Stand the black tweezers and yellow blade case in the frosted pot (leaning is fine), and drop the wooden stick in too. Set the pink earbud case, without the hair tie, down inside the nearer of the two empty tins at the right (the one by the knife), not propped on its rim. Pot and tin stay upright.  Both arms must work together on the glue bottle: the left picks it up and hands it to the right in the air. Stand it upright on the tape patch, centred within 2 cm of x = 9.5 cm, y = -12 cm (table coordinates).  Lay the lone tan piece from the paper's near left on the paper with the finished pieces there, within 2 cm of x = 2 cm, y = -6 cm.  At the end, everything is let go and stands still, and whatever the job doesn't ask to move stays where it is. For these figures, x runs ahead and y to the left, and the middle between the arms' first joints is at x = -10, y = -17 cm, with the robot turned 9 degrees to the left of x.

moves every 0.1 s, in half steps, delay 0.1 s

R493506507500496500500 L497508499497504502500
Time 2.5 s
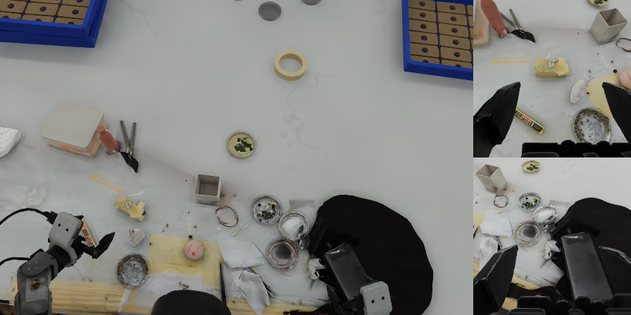C566 R564715277477560577597505526082e556711214 L427718307538559571589497455082e415706235

R485512514499492498500 L495516496495508503500
R478516518499488498500 L492522495493510504500
R478518521498486497500 L489522497494510506500
R478518521499486498500e507490496 L490522499494510509500
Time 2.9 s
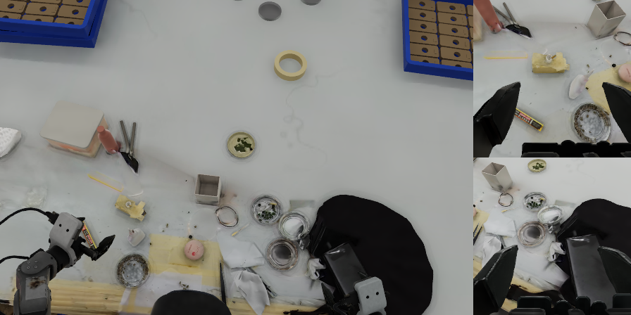C566 R561717278472560575595506531082e556712214 L427721306541561568587495452082e414705235

R478518521499486498500e509488495 L489522497494510509500
R470516521500484500500 L489522497493510507500
R480508517500488500500 L492514498496508505500
R479510515499488498500 L492516498495510508500
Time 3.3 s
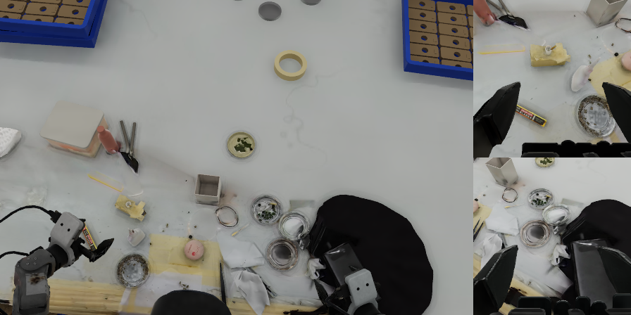C566 R558720281468562572593505537082e557711214 L426725306543565563585496447082e414703235

R479510515499484498500 L492518495494514509500
R474514518499480498500 L490522495490518511500
R475516520499480498500 L489522493490518511500
R482512516499484498500 L490518495492514510500
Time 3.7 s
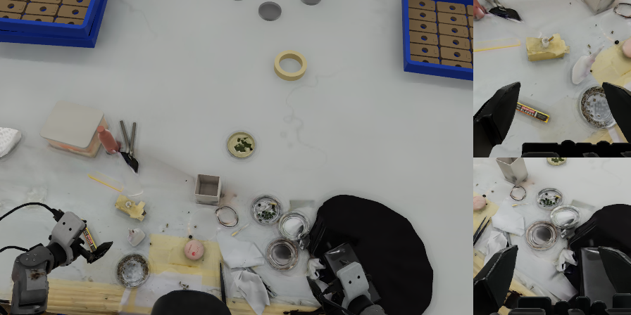C566 R554722284461562568589506545082e558711216 L425728305545570556580496440082e413701236

R481512514500484496500 L490518495492516510500
R479512515499482494500 L490518495488520512500
R476514517499478494500 L490522495488524515500
R485510514498484497500 L491516496493518511500
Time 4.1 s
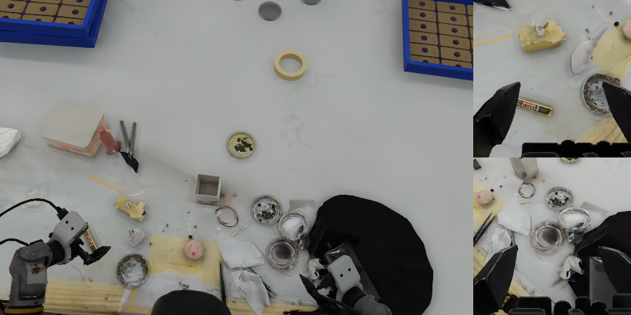C566 R550725286455564563584506554082e559710219 L424731304547575546573496432082e412698238

R482512513498484497500 L491516496493520511500
R481512514498480497500 L491514496491524512500
R477512516499478494500 L491516496491526515500
R477514516499476494495 L491518494491526515495
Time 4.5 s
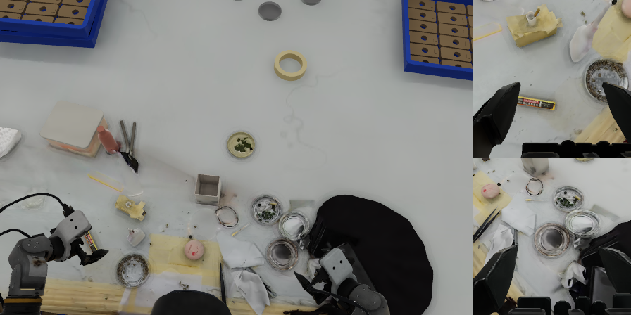C566 R547727289450566557578506562082e561710222 L423734304547580536564497423082e411695241

R474514516499474494495 L491516494492528517495
R474514516497474495500 L490514495492528517494
R473514514497474495491 L490514495492528517490
R473514514496474493495 L489516493492530517492
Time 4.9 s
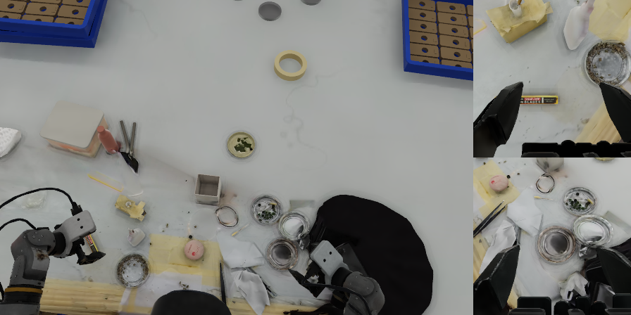C566 R543730291444568548569505573076e564709227 L423737303545586524551497414074e410692245

R475514513498474492495e516484530 L490514492492528517500
R474512516498474492490e517482532 L489514493494528518493
R472512515499474494495 L490514495494530518495e501480521
R470510516500474496495 L490512495496530517500e501480521
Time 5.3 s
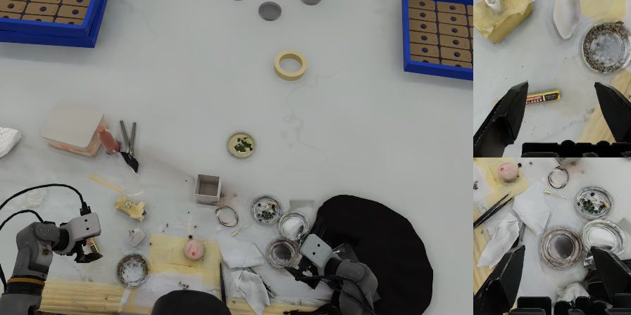C566 R539733293441572537557505582066e566707232 L423740302541590513536498407065e411691249

R471512513499474494490 L489512493494528518492
R473512514498472492495 L493512493495528515495
R476512515498474492495 L489510497497528518495
R478512514499474491490 L488510496499530517492
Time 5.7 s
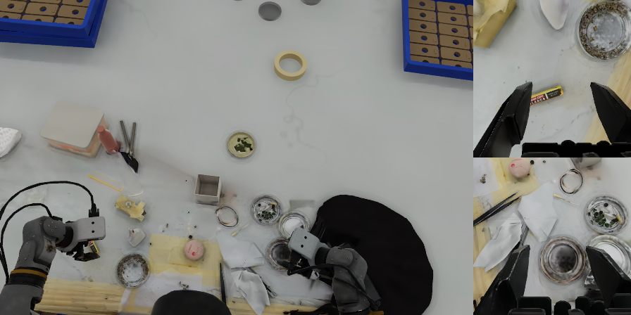C566 R534735296438574526544505590057e567706239 L422742301535594505519498402057e411689252

R476512515500474488495e504484540 L491510496499530517495
R476510515501474490494e503482543 L491508496499530514500e503492512
R475512513499474491490 L490508499499530514493e503490512
R471510513499472494490 L489510497501530516495
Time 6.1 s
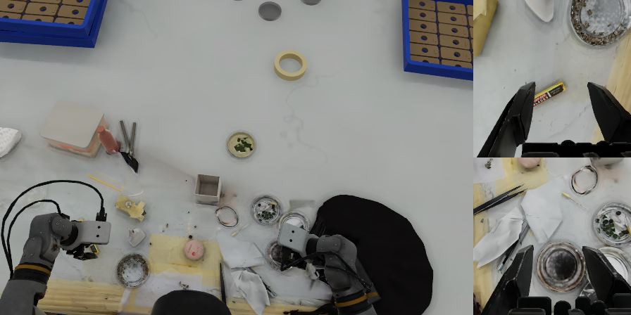C566 R531738298440579516530504595047e567704246 L422743301527596498501498400050e411690254

R473508517499474491495 L489510497501528516495
R476510517500474488491 L489506497502528515492
R474512516502474487495 L492504502504530514495
R477510516503474489495e490484541 L492504502504530514500
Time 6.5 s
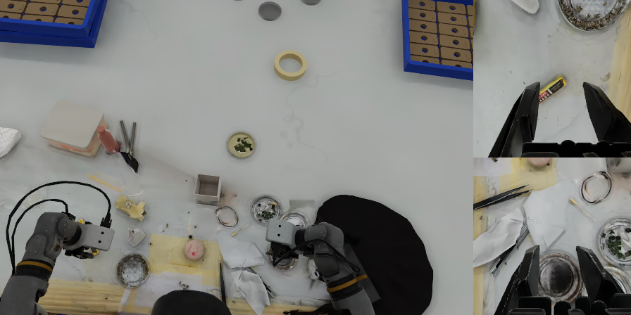C566 R526741300442581505516505599036e565704253 L421745300519598495485498401041e412689256

R477510516503474489490e490482541 L493504504506532513494
R476508517503474489495 L492504502506532513495
R470508516502474492495 L495504503506532513500e501488506
R474508518505474490493 L496504505507532512500e501486506
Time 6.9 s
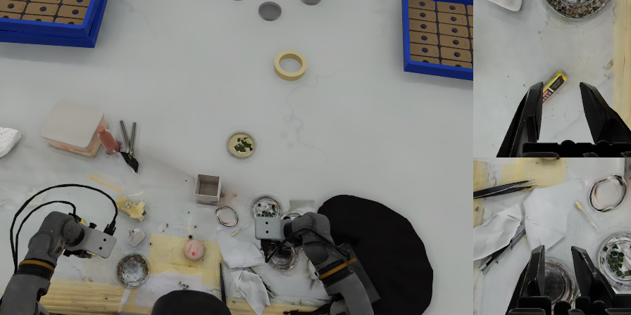C566 R522744302448585496501505600027e563702260 L420747300511599494468498405036e412690256

R478508521506474487495 L497506502506532510500
R478506521507474489500e479480541 L494508501506532510500
R478504521507474489500e479478541 L493502504507532512500
R478506518505476490500 L494502506508530509500
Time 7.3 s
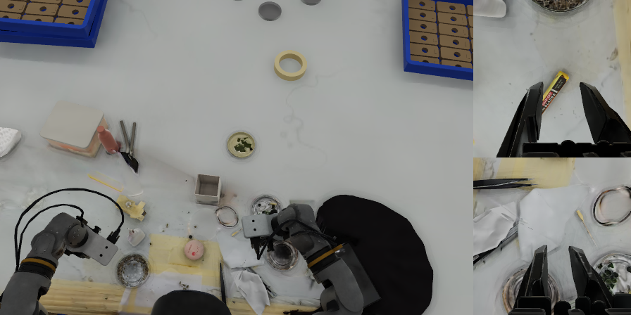C566 R519746304455589490486504599022e558702267 L420748299504600496451499413036e412689257

R473504517505476492500 L494500506508528509500
R480500517506482494500 L494500506507522507500
R485498518507482493500 L493500504505520509500
R485496518507482493500e482478525 L495500503504520507500
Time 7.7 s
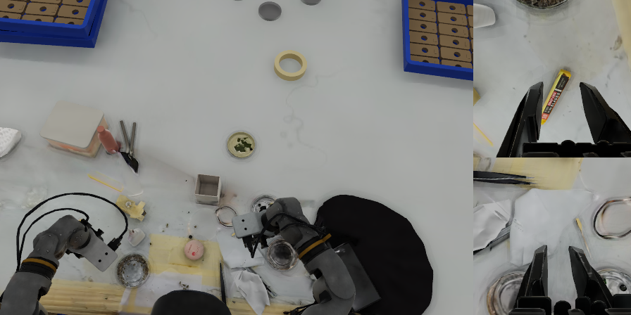C566 R515749305461591486475504597022e555700272 L420749300500600499439499421036e412689257

R482496520509482492500e482476528 L495500503506520506500
R484496517507484493500 L496500505506518506500
R482498513505486497500 L495500503506516506500
R483492515506488499500 L496498505505512504500
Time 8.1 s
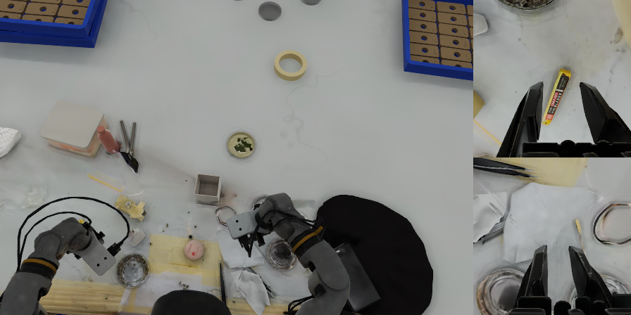C566 R514751307468593483465505594022e552698275 L420750300497600502431499428036e412688257

R484492517508488498500 L497498502504512502500
R487490517510488496500 L496498505505512504500
R485490518510488496500e485480518 L495498503503512505500
R488490519510490496500e487478517 L495498503503510505500
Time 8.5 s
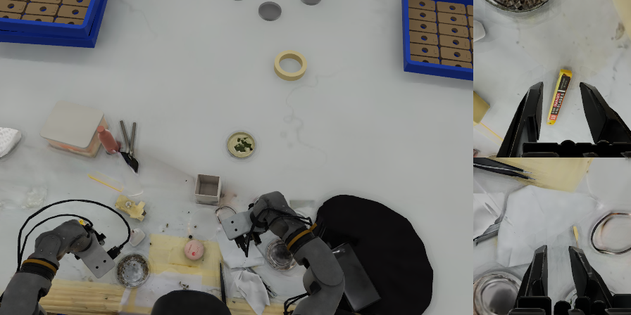C566 R512752307471594483460504591022e549698277 L420751300496600504426500433036e412688256

R486492516506490499500 L495498503502510503500
R486492511504490500500 L496498505504510502500
R482488513506490499500 L495500503504508502500
R486488516506490499500 L496498505505508504500
